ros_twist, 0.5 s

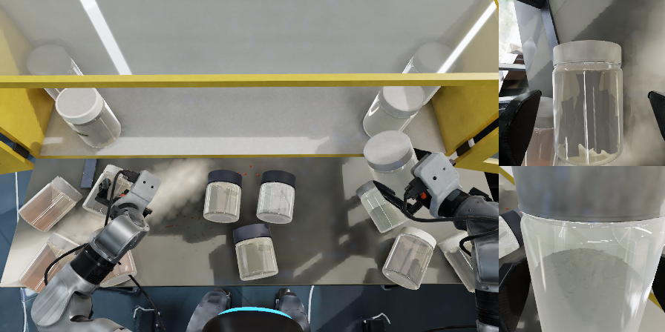R 349 -242 254, 72 51 -47, 67 -70 25, 79. L 335 321 81, 65 45 -62, -23 -66 -71, 82. Camera 90 7 805, 41 3 -91, 6 -100 0

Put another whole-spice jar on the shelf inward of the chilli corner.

right_twist: {linear: {x: 0.047, y: 0.079, z: 0.040}, angular: {x: 0.39, y: -0.22, z: 0.01}}
right_gripper: {position: 0.050}
left_twist: {linear: {x: 0.002, y: 0.009, z: -0.006}, angular: {x: -0.01, y: 0.00, z: 0.02}}
left_gripper: {position: 0.082}
